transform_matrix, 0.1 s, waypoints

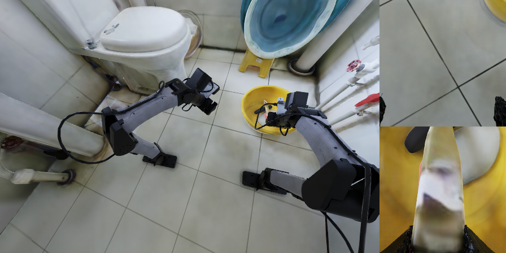R 304 -287 107, 41 0 -91, -2 -100 -1, 39. L 301 56 202, 45 -34 -83, -60 -80 0, 93. Camera -82 5 734, 40 19 -90, 22 -97 -10
right matrix: 0.911 -0.016 0.413 0.304 -0.019 -1.000 0.004 -0.287 0.413 -0.011 -0.911 0.107; gripper: 0.039
left matrix: 0.662 -0.603 0.445 0.301 -0.500 -0.798 -0.337 0.056 0.559 0.001 -0.829 0.202; gripper: 0.093

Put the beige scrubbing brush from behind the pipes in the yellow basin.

right matrix: 0.925 -0.035 0.378 0.296 -0.030 -0.999 -0.021 -0.289 0.379 0.008 -0.925 0.104; gripper: 0.020
left matrix: 0.659 -0.601 0.452 0.301 -0.496 -0.799 -0.339 0.055 0.565 -0.001 -0.825 0.201; gripper: 0.094
